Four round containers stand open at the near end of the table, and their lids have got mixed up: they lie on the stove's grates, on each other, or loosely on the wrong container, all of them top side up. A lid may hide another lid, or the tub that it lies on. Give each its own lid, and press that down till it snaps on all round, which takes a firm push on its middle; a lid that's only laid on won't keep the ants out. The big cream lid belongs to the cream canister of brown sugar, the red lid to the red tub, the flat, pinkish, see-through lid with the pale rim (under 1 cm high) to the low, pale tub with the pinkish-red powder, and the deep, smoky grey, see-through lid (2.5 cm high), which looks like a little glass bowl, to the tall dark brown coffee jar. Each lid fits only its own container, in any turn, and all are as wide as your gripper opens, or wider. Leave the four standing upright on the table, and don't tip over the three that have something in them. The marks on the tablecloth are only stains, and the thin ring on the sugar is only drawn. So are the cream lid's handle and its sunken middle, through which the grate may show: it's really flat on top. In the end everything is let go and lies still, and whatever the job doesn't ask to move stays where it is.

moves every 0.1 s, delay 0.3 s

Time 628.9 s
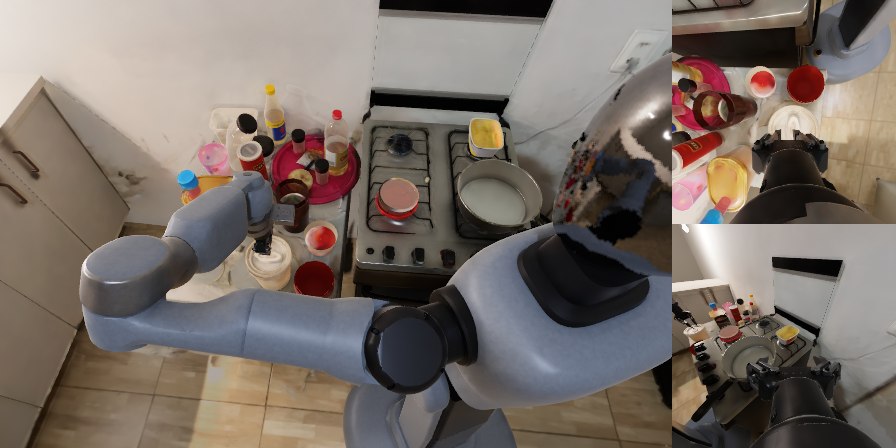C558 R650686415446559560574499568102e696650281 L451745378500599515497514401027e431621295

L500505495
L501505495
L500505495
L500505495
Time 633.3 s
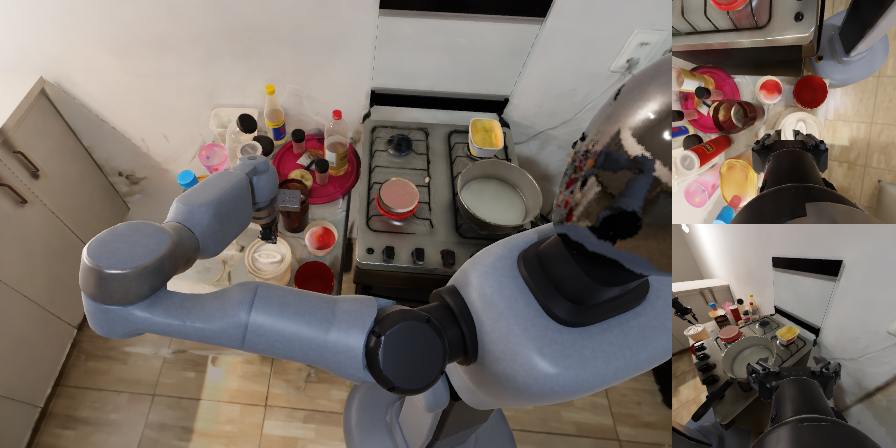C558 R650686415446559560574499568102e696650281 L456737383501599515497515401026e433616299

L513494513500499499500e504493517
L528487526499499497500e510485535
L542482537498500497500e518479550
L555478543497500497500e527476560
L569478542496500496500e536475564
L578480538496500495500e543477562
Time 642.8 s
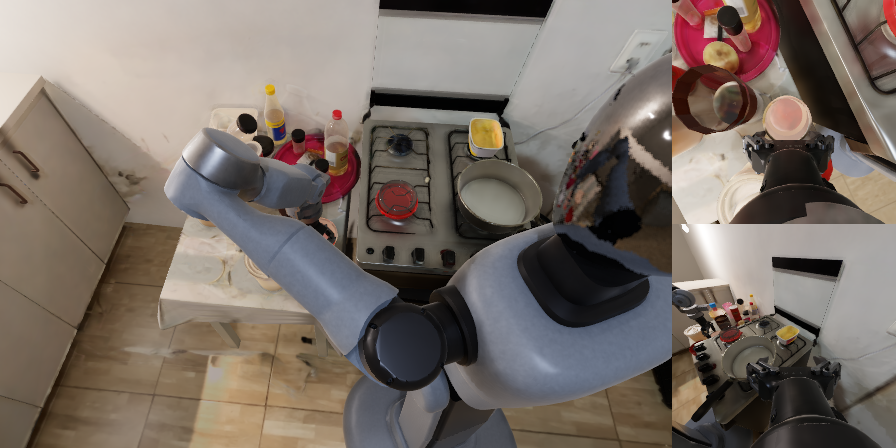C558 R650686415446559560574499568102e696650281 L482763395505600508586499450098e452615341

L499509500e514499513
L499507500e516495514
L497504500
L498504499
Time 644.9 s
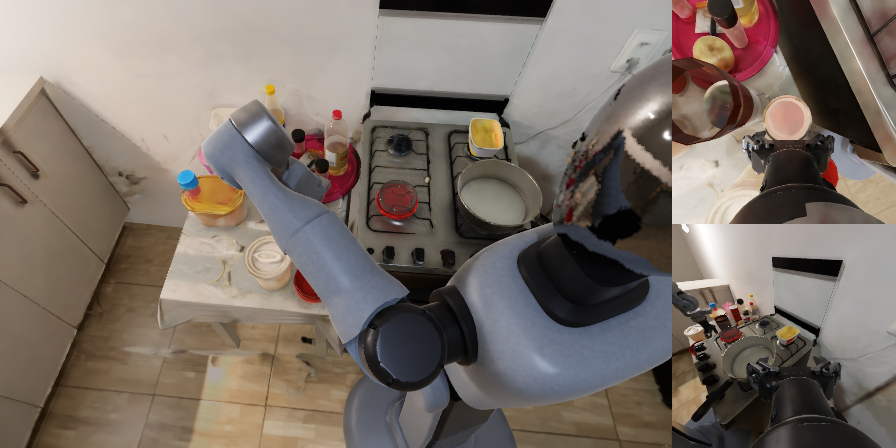C558 R650686415446559560574499568102e696650281 L481768395505600507586499449100e464611351

L499488495
L501486498
L500487497
L500492498
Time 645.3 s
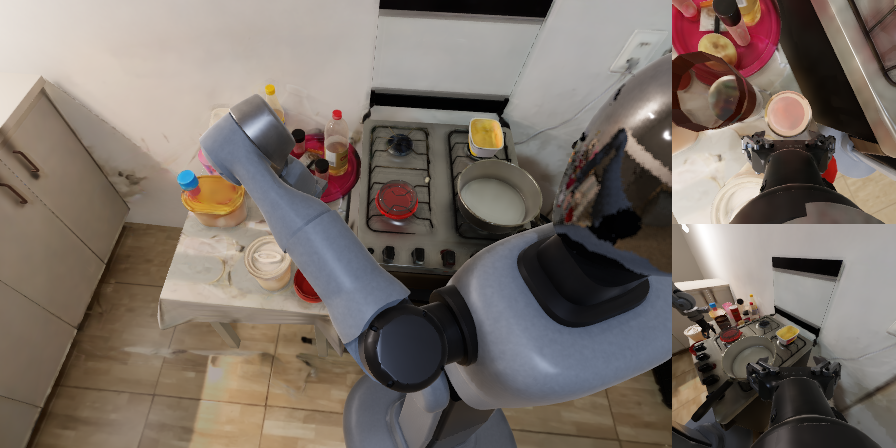C558 R650686415446559560574499568102e696650281 L479763393505600508586500449101e464606349

L501498498e504497502
L501500498e504499503
hold
hold
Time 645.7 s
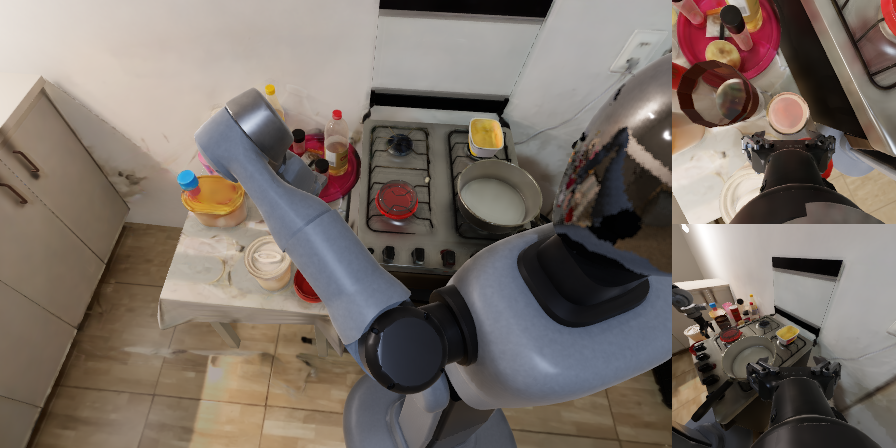C558 R650686415446559560574499568102e696650281 L479761392505600508586499449101e464604348

hold
hold
L503500503499500501460
L505500507498500501460
L505500510498500501460
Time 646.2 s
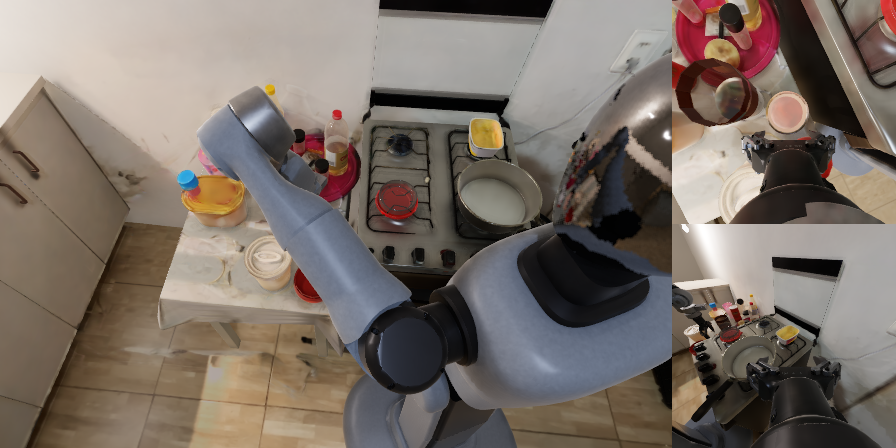C558 R650686415446559560574499568102e696650281 L479760392505600507586499449101e465603349

L503500510499500502460
L504500510499500502468
L505500509498500501481
L505500510498500501494
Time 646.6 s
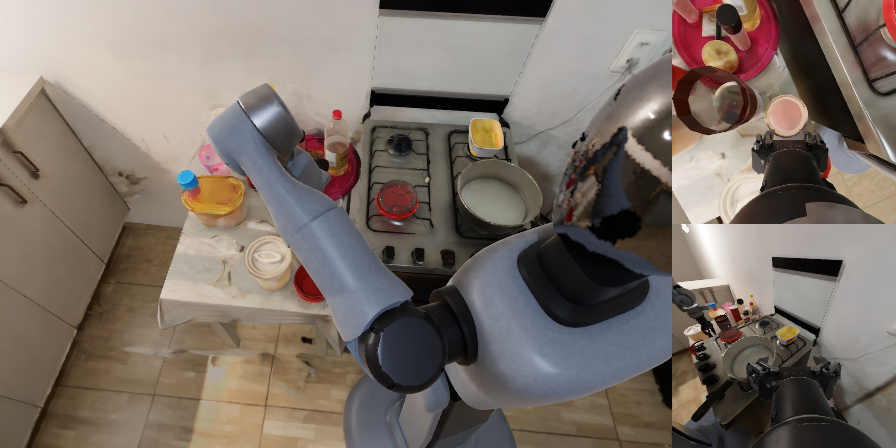C558 R650686415446559560574499568102e696650281 L481760395503600505586500449047e468604352

L504500510499500502500e514501510
L505500510499500502500e514501510
L503500509
L501501506
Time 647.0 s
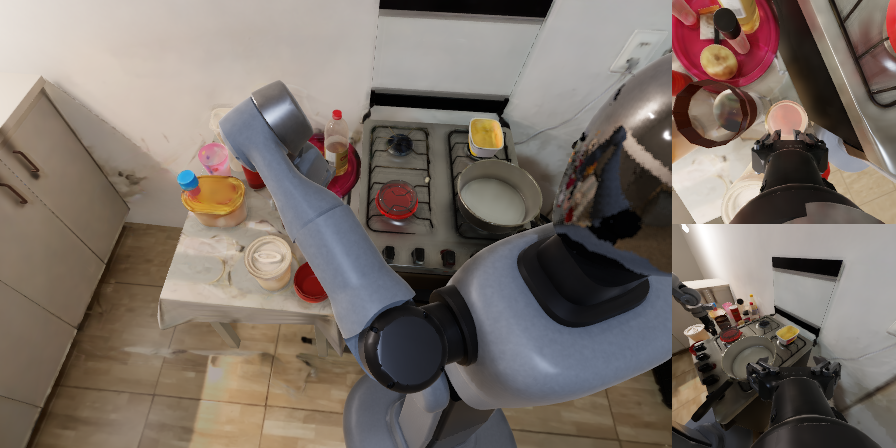C558 R650686415446559560574499568102e696650281 L484760398501600502586500449028e472605355

L502503504499500500500
L503504503
L502503505
L501503502
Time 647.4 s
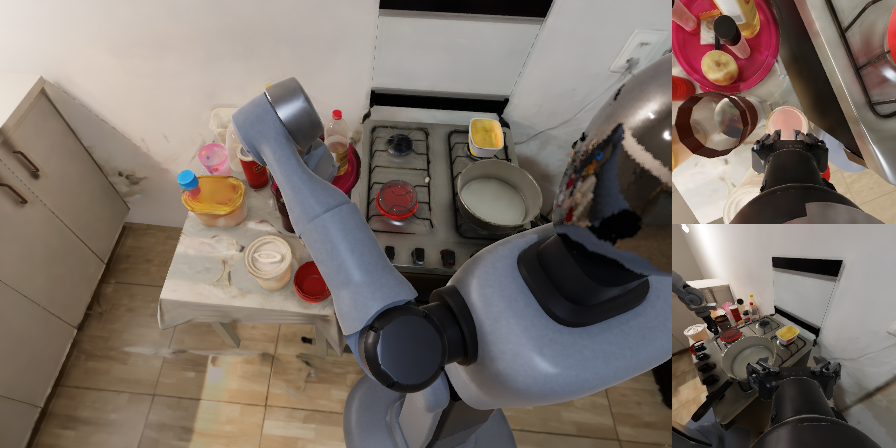C558 R650686415446559560574499568102e696650281 L484761400500600500586500449028e475606357

L500503500
L501504500
L501505499
L501506499
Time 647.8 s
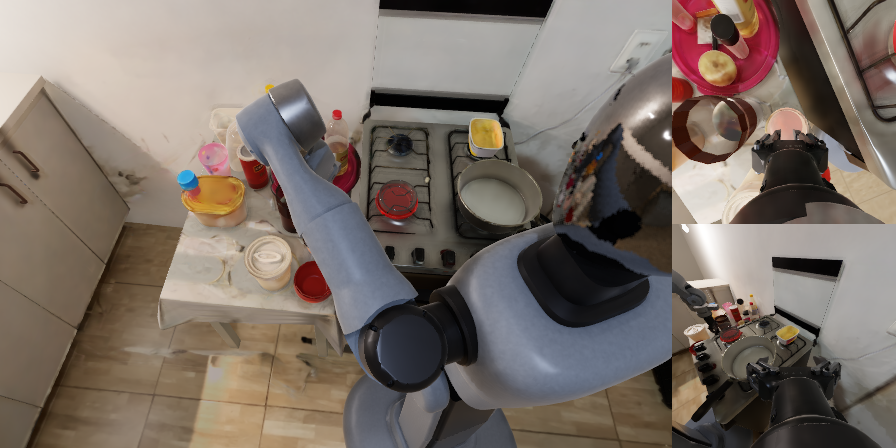C558 R650686415446559560574499568102e696650281 L485761401500600500586500449028e476607358

L501507498
L501506498
L501505498
L501505498
L501505498
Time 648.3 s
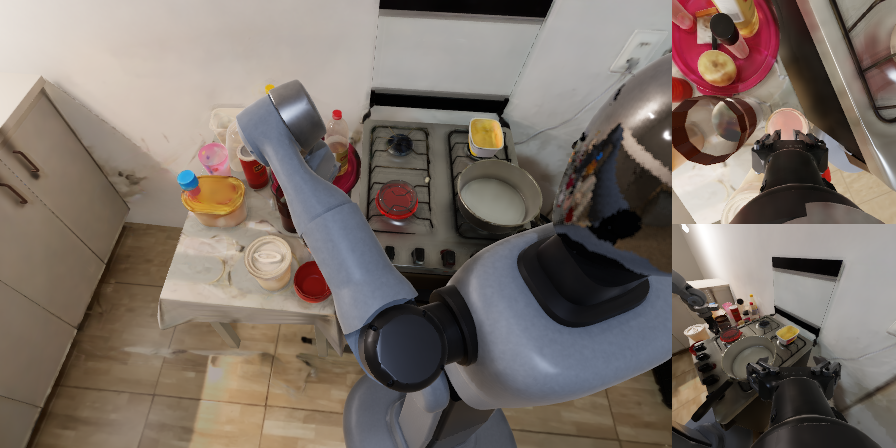C558 R650686415446559560574499568102e696650281 L485762401500600500586500449028e476607358

L501505498
L501505498
L501505498
L501505498
L501505498
L501505498
L501505498
L501505498
L501505498
L501505496
L502506494
L502506492
L502506492
L502506492
L502505492
L502505492
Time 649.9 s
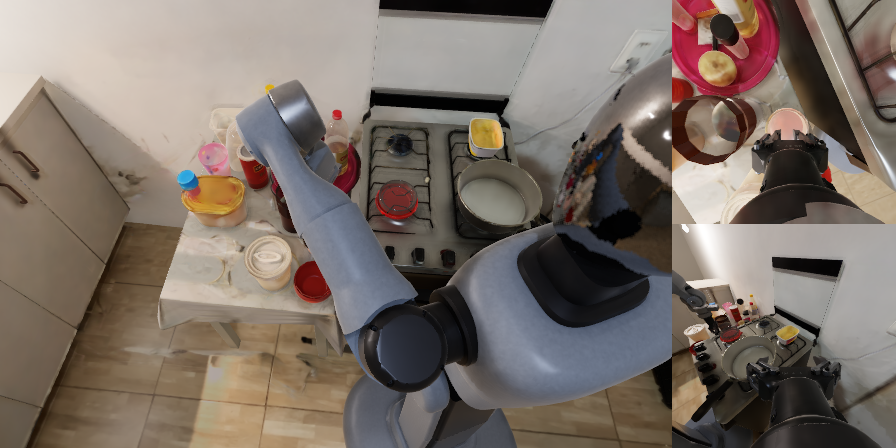C558 R650686415446559560574499568102e696650281 L485762401500600502586501449028e475607358

L502506492
L502506492
L502505492
L502505492
L502506492
L502506492
L502505492
L502505492
L502506492
L502506492
L501506491
L501506490
L501507488
L501507487
L501507487
L501507487
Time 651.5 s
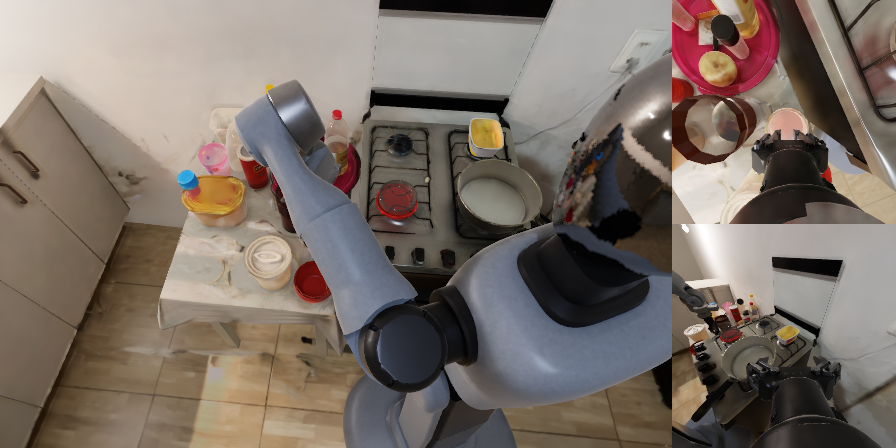C558 R650686415446559560574499568102e696650281 L485762401500600502586501449028e475607357

L501507487
L501507487
L501507487
L501507487
L501507487
L501507487
L501507487
L501507487
L501507487
L501507487
L501507487
L500504490
L500501493
L499499495
L498497500
L502498510
